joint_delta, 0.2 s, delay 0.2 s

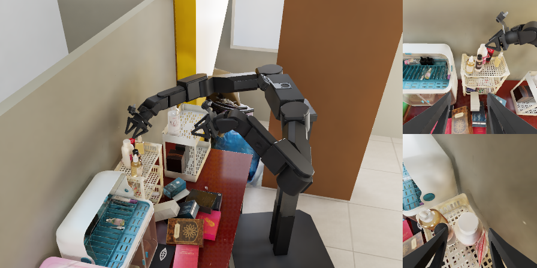R joints -85 3 79 -41 -79 3 37, 719 62 491, 63 53 -56, 64 -77 -1, 51. L joints 80 -73 -56 127 88 33 -51, 437 272 635, 85 -32 -42, -35 -94 0, 46. Camera 552 1504 1459, -9 -82 -56, -99 11 0

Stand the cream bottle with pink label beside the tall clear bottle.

R505460510581506533478501 L500500500500500500500501
